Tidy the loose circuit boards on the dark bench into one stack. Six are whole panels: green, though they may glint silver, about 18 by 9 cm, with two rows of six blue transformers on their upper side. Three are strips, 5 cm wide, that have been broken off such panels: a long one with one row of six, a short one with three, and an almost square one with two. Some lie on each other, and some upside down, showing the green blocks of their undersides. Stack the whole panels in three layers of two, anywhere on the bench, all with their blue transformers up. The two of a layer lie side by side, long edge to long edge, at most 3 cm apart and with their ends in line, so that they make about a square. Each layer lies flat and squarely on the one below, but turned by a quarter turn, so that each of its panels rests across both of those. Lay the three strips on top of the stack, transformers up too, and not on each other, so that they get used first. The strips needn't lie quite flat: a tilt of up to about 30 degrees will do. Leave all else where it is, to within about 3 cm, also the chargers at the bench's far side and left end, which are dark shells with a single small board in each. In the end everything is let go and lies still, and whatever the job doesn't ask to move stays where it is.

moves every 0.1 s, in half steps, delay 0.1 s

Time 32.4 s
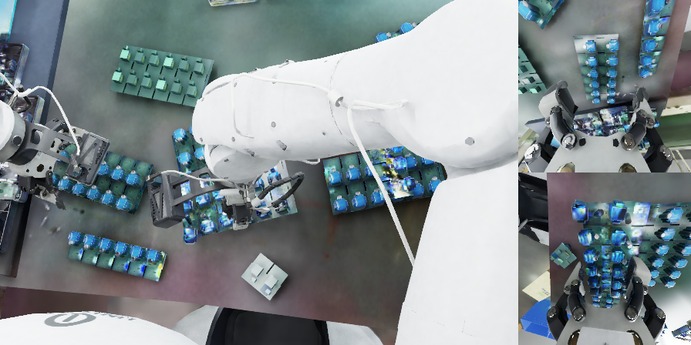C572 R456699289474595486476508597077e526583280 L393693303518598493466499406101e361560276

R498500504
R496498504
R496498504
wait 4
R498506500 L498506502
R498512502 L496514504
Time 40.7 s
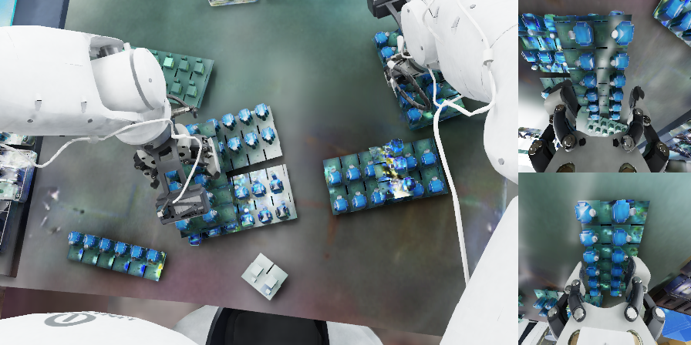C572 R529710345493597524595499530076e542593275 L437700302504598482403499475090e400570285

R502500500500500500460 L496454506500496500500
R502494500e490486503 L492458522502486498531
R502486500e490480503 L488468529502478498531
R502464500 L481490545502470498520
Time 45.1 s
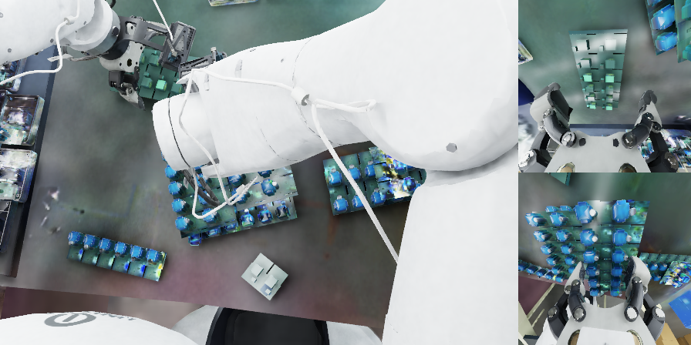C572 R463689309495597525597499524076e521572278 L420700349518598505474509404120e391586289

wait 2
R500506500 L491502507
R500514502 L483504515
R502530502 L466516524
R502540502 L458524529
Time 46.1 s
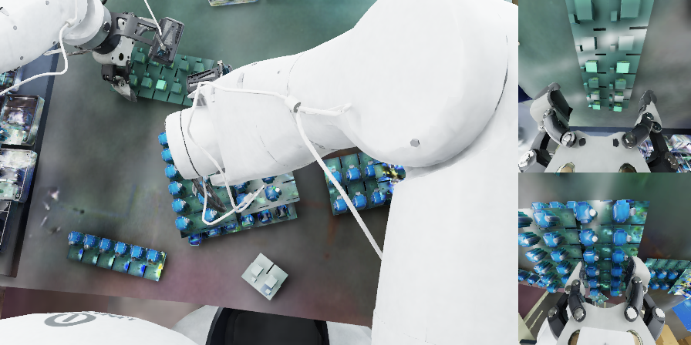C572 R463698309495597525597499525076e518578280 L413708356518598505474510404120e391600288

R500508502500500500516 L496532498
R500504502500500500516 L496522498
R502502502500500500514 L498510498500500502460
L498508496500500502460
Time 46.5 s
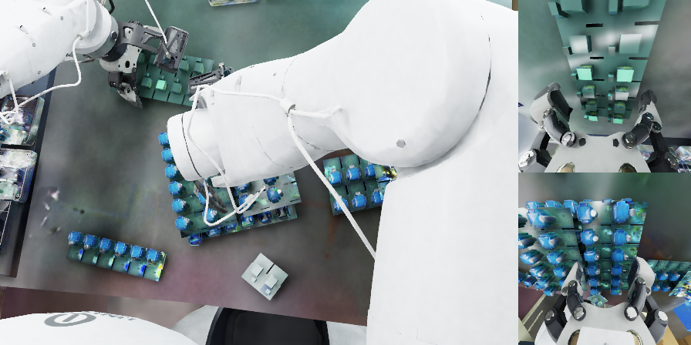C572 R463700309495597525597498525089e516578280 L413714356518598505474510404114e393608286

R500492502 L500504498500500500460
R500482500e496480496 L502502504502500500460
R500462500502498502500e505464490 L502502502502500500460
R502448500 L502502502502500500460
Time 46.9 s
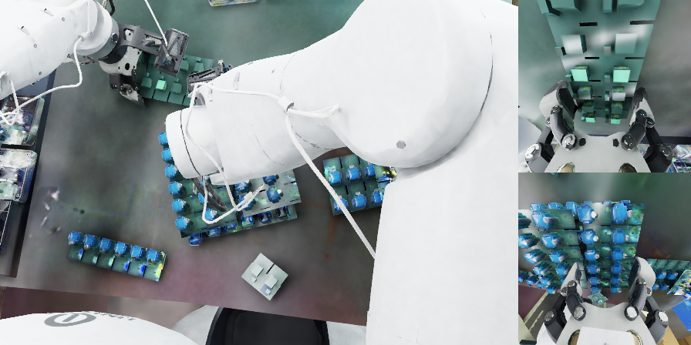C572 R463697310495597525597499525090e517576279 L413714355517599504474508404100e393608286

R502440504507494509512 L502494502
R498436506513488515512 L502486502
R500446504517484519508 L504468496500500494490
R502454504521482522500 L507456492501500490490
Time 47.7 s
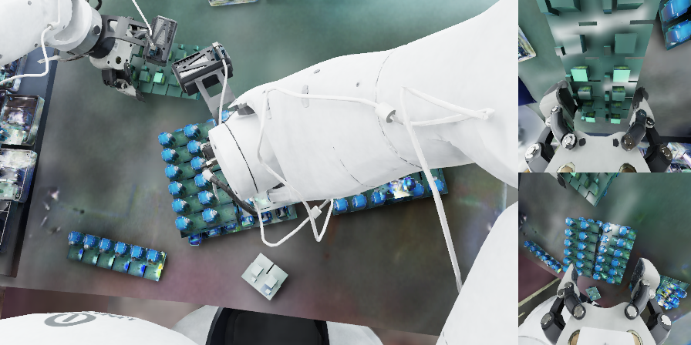C572 R462677312465584541587513547102e534563271 L418701351534594505476513404100e388590289

R508462503520482524500e562504470 L533438462497498462490
R508462503520482524500 L535436462497498462490
R506462504520482524500 L535436462497498462490
R506462504521482522500 L537436463497498462490
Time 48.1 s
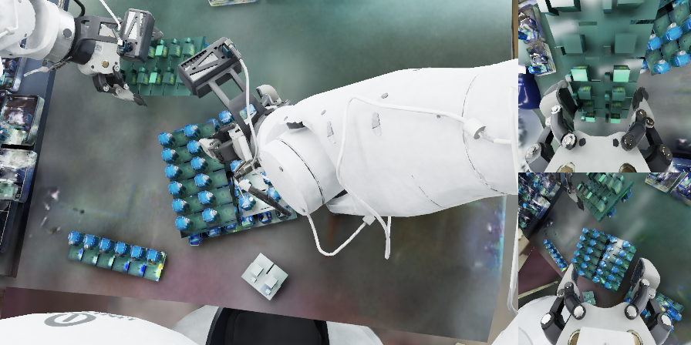C572 R462668313445569547576518562102e545563265 L425689344558582503481517403100e378579287

R508462503521482522500 L537438463497498462490
R506462502520482524500 L535438462497498462490
R508464505520482524500 L535438462497498462490
R509464509521482522500 L535436464497500462490
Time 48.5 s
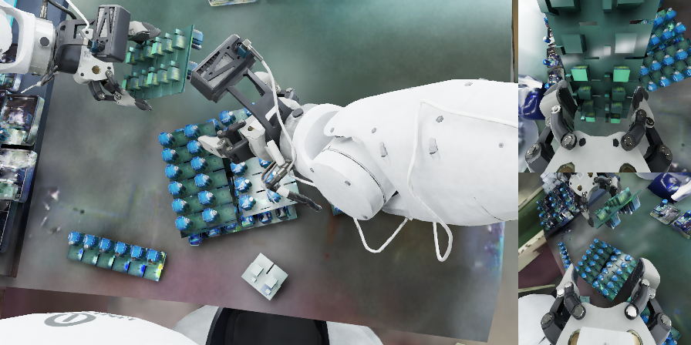C572 R462659313427551546562519576102e552565261 L433676337578563503488520403100e369575284

R509464511521482522500 L537436465497500462490
R507464511521482522500e531532486 L535438464499498460490
R507466509521482522500e529536490 L535438462497498460490
R505462508520482524500 L535440460495498462490
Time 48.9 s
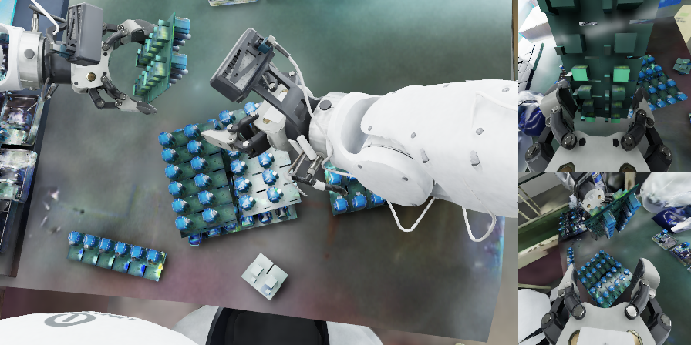C572 R462651314414531540547515587102e558570258 L440663330592538503494521402100e362575282

R505462508520482524500 L537438463497498462490
R505462510520482524500 L535438462497498462490
R505462510520482524500 L535438462497500460490
R505464508520482524500 L535438462497500460490
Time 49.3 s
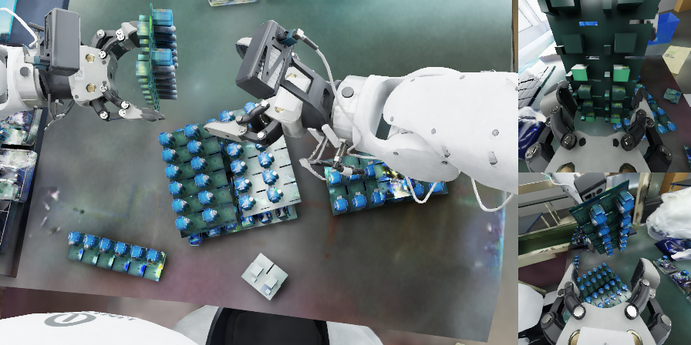C572 R463642314405510530531508595102e560576259 L447650323599512504501520402100e357578280

R505464508521482522500 L531446466496498466490
R505464508521482522500 L528450468496498470490
R501466508521482522500 L520466477498500478490
R502474506517484517500 L511482487497500488490
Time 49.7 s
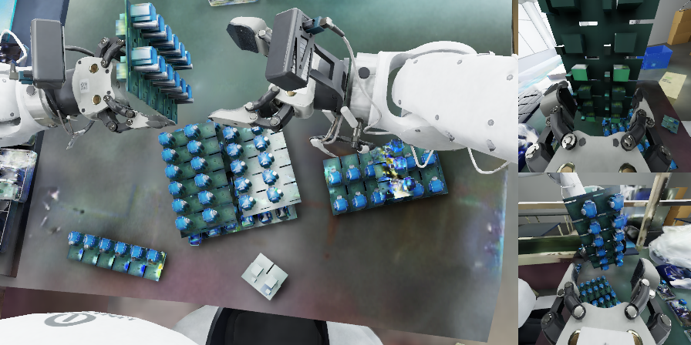C572 R463634315402490516517497599102e559581262 L453639316599489504506518402100e356582280

R502480504513488513500 L505490492499500492490
R500490504508494507500 L502490496
R500492504506494506500 L502496498
R500488502505494508500 Le486508493
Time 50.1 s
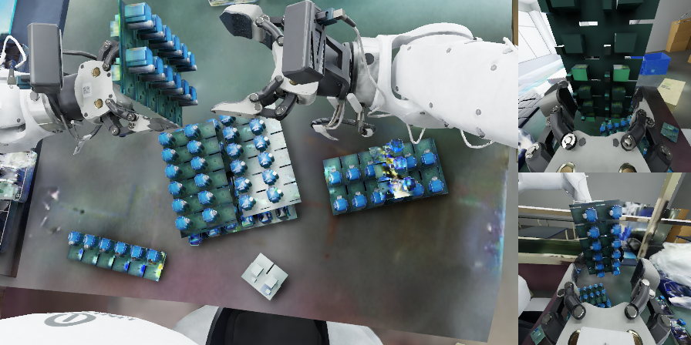C572 R464630316402480507510490599102e557585265 L454637315599484504507517402100e355583280

R500488504506494506500 Le486510493
R500490502506494506500
R500490502506496506500e502518502
R500492502506496504500e502520500
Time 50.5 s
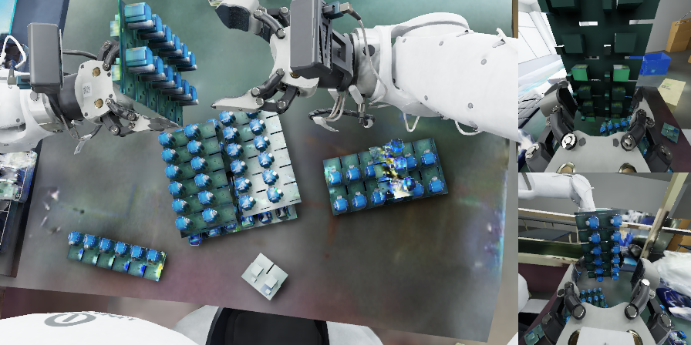C572 R464627316403475502506486599102e555587266 L454637315599484505507517402100e354584279

R502490504506496506500
R504494504504498504500
hold
hold
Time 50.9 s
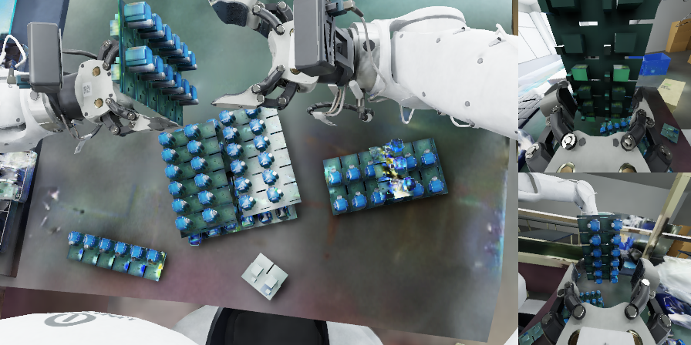C572 R464626316404472499504483598102e555589267 L454637315599483504507517402100e354584279

hold
R490496499
R480494499
R466488496
R462486495
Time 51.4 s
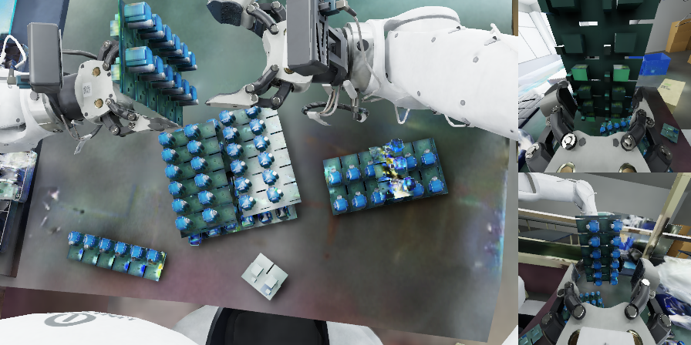C572 R461625316404473500504483598102e554589267 L454637315599483504507517402100e354584279

R466486494
R472492496
R476496498
R478498498
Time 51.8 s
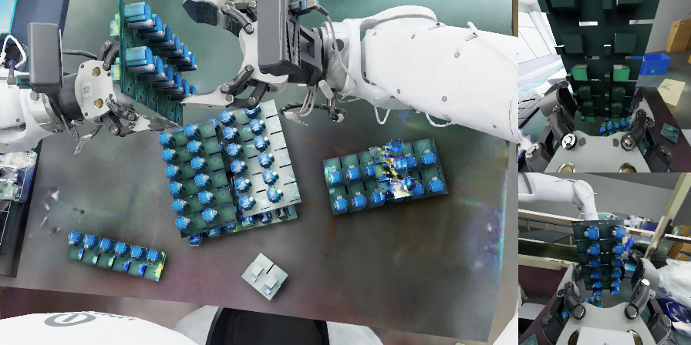C572 R455623316404472499504483598102e552588268 L454637315599483504507517402100e354584279

R482500497
R484500497
R490500497
R490500497
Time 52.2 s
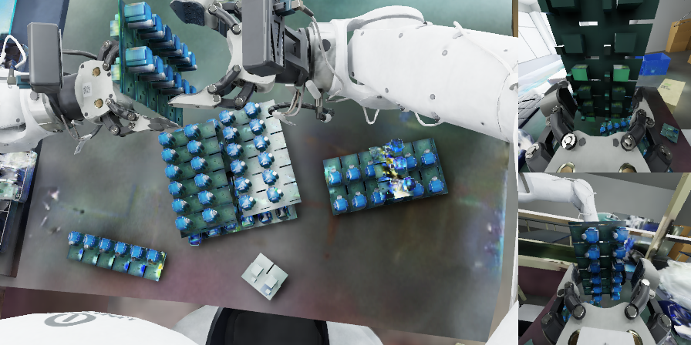C572 R452623316404472499504483598102e551588269 L454637315599483504507517402100e354584279

R488500499
R484500499
R490500499502500498460
R496502498502500498460
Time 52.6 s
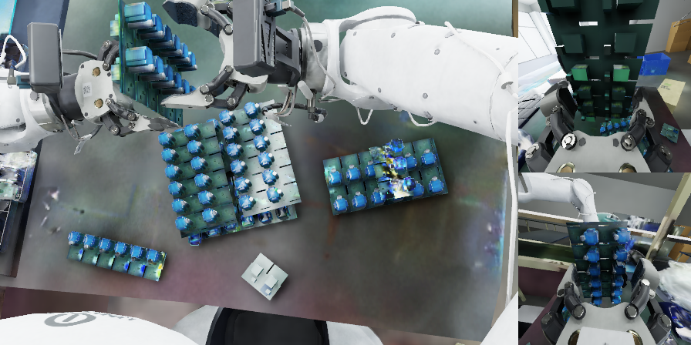C572 R450623316404473499504483598096e550588270 L454637315599483504507517402100e354584279

R498500498500500500460
R498500498500500500460
R500500498500500500460
R500500498500500500460
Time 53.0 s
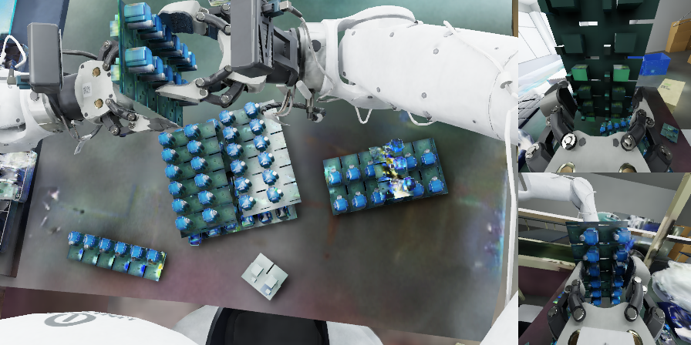C572 R450623316404473499504482598075e550588270 L454637315599483504507517402100e354584279

hold
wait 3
L500500502500500500522
L500500502500500500522
L500500500500500500519
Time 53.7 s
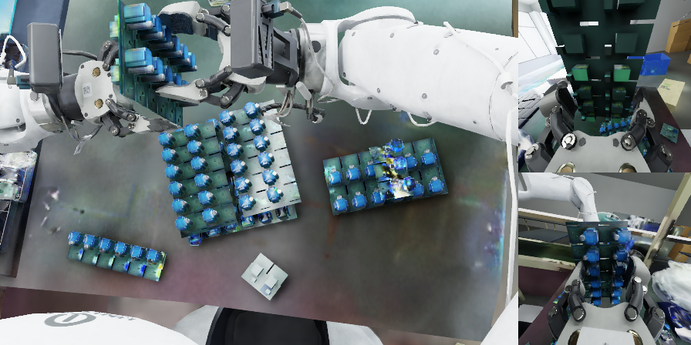C572 R450623315404473499504482598075e550588270 L454637315599483504507517402109e354584279

hold
hold
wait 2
L490502499
L478502500
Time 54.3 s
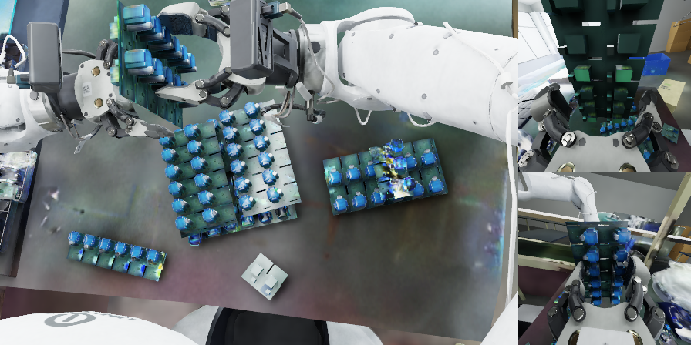C572 R450623315404473499504482598075e550588270 L454637315599483504507517402120e353584279

L456504501500498504500
L440504502
R498506502500500496490 L436514491499500512460
R498510502500498494490 L441528484498502522460
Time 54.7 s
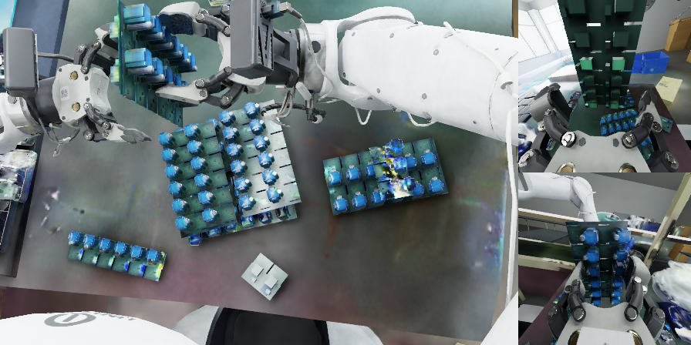C572 R450623316404473499504482598075e550587270 L445638314599486504506517402114e349582276

R496524502499498484490 L452536474498502530460
R494536502500498474490 L462544469499504536466e468466468
R492542499500498466490e484460503 L467544464499504538478e472464468
R488548499501498462490e480456505 L466542466497502536490
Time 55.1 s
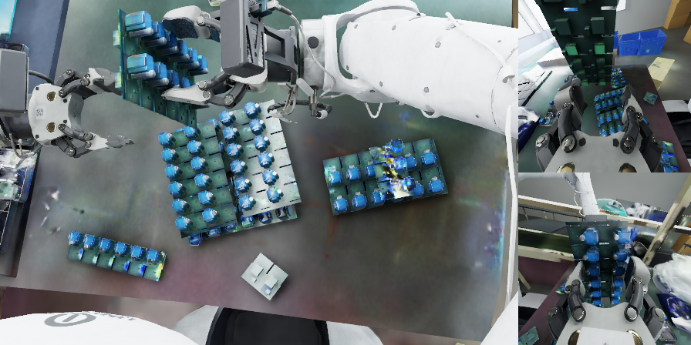C572 R449629317401487499501482598075e549584270 L436647308600510501500516401061e343576271

R488552499501496460490 L467544464497504536500
R490552499501496462490 L467546464497506538500
R490552499501496462490 L467544464497504538500
R490552499501496462490 L467544464499504538500
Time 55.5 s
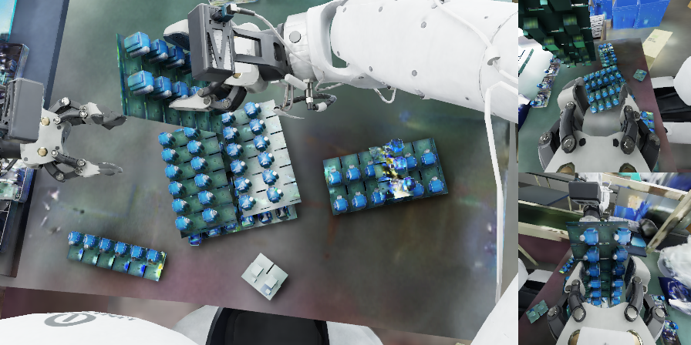C572 R448640317401515497495482598075e545577271 L429658300593536498493513401055e342568266

R490552499501496462490 L467546460497506538500
R490552499501498460490 L469546460497506538500
R492552501501498460490 L469546462497504538500
R492552497501496462490e459480509 L469544462497504536500
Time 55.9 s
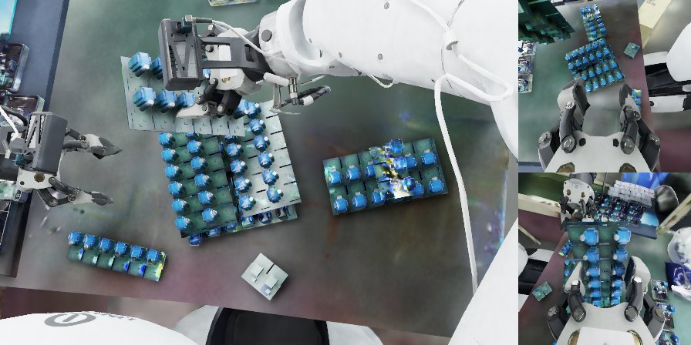C572 R446651318410542497489484598075e537571273 L422668292579561494486508401055e344561265

R492554501501496460490e457486511 L467546462497506538500
R490550503501496462490 L467548462497506538500
R486546503503496462490 L469546462499504538500
R490550501503496460490 L469546460497504538500
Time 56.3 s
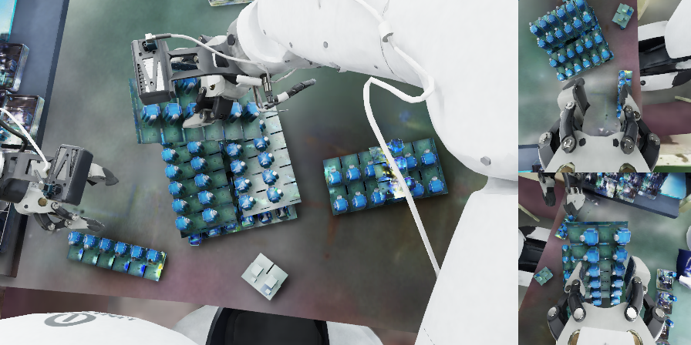C572 R445662319425566495483488598075e527567275 L415678285559580491481502402055e350556267

R492552501501496460490 L469546458497506538500
R494550504501498464490 L471544462498506534500
R496532502502498478490 L484528473497504520500
R498532500500498478490 L485524479499504518500
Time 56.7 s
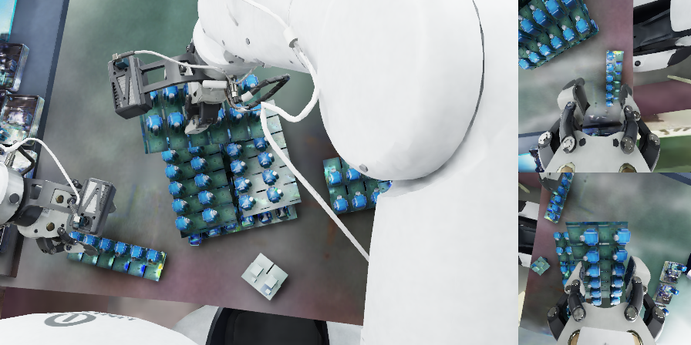C572 R443672320444583495480492598075e514566276 L408687277537592488479496402055e359554272

R498538502500498474490 L483524483499502520500
R494536500502496474490 L487522479497502518500
R498522498501498486490 L495514490499502510500
R498516500501498488490e490514505 L499508492
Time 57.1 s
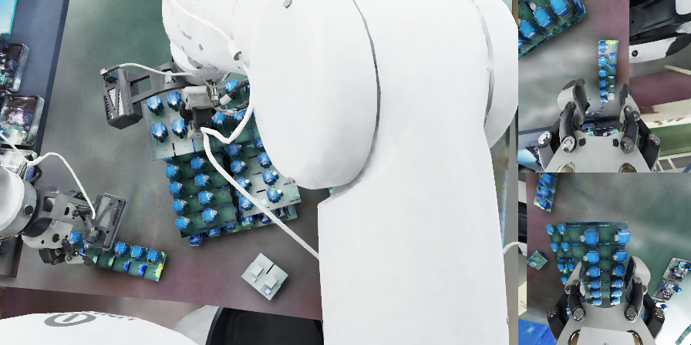C572 R443678320458591495477495597075e505567277 L405691274525596486478492403055e364555275

R500520502499500486490e490518505 L496506496500500504500
R492518497499500490490 L494506496
R494516498501498490490 L498504496500500504500
R496514498501498490490 L498504496
